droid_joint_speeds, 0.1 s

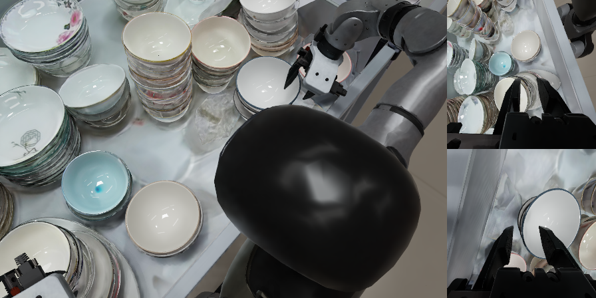R joints -57 -105 88 22 20 -60 44, 193 -297 127, 16 41 -90, 89 33 31, 40. L joints -64 120 -58 -2 -54 -31 -83, 195 222 256, 14 -57 -81, -92 24 -32, 25. Camera 21 116 759, 28 -31 -91, -74 -67 0

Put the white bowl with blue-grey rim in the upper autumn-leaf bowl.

[-0.17, -0.57, -0.15, -0.29, 0.83, -0.06, 0.95, 0.50, 0.00, 0.00, 0.00, 0.00, 0.00, 0.00, 0.00, 0.69]
